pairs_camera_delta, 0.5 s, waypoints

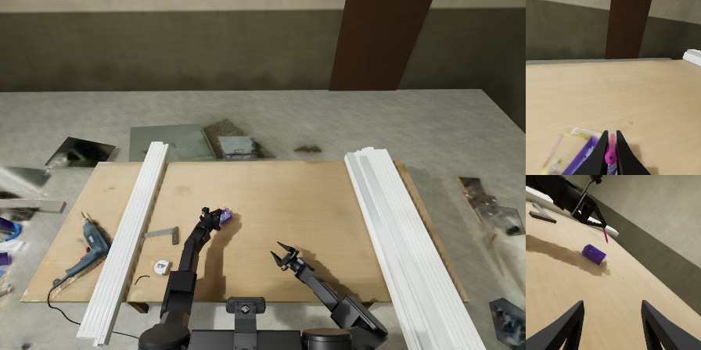R 60 332 1228, -74 -52 42, 58 -82 1, 49. L -215 180 1348, 43 -59 68, 90 21 -38, 6. Camera 1250, -1 -66 -75

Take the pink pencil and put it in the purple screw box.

R: position x=+0 y=+0 z=+0 grip=+2 | L: position x=-9 y=+10 z=+19 rotation rx=-0.5 ry=-0.8 rz=-0.2 grip=-6
